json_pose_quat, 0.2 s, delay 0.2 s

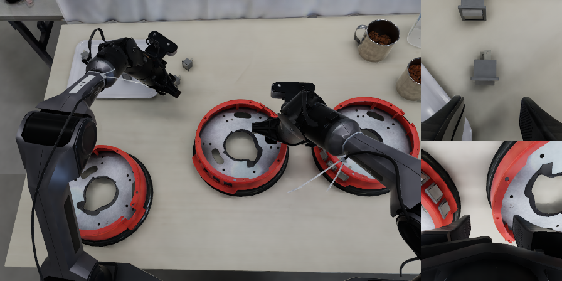R 324 -104 110, 23 -4 -97, 5 100 -3, 55. L 491 200 53, 28 -22 -93, -63 -78 0, 45. Camera 0 1 853, 38 8 -92, 6 -100 -7
{"right": {"position": [0.324, -0.104, 0.110], "rotation": [0.118, 0.022, 0.993, -0.015], "gripper": 0.055}, "left": {"position": [0.491, 0.200, 0.053], "rotation": [0.059, 0.926, -0.329, 0.174], "gripper": 0.045}}

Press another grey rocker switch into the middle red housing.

{"right": {"position": [0.325, -0.105, 0.110], "gripper": 0.056}, "left": {"position": [0.496, 0.202, 0.053], "rotation": [0.058, 0.926, -0.324, 0.183], "gripper": 0.044}}
